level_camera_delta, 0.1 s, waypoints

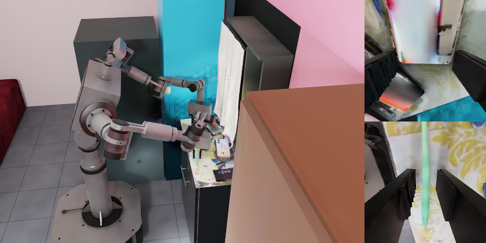R 83 1243 1476, 0 99 14, 100 0 -4, 27. L 108 1238 1777, -1 100 -1, -93 0 36, 72. Camera 1265, 0 56 83, 100 0 0

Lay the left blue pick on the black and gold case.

R501485501500499500499 L504491509500498500500
